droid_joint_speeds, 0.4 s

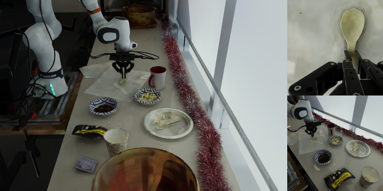R joints -12 3 23 -158 -6 161 -70, 386 82 23, 0 0 -100, -100 6 0, 11. Camera 463 -1282 738, 2 85 -53, 100 -3 0

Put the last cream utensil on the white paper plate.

[0.00, -0.12, 0.03, 0.00, 0.14, -0.12, -0.09, 1.00]
